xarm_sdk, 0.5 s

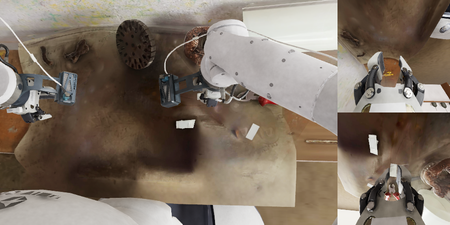R 382 -101 51, -4 31 -95, 99 15 0, 17. L 327 264 153, 0 -1 -100, -100 -5 0, 39. Camera 150 -199 850, 22 22 -95, 5 -97 -22
right.set_servo_cartesian([382.5, -100.6, 51.3, 179.8, -18.0, 98.6])
right.set_gripper_position(117)
left.set_servo_cartesian([327.0, 264.1, 152.8, 179.9, -0.4, -87.1])
left.set_gripper_position(261)

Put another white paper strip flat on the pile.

right.set_servo_cartesian([362.8, -90.5, 50.4, 179.7, -17.7, 97.9])
right.set_gripper_position(85)
left.set_servo_cartesian([327.1, 263.9, 152.9, 179.9, -0.4, -87.0])
left.set_gripper_position(271)
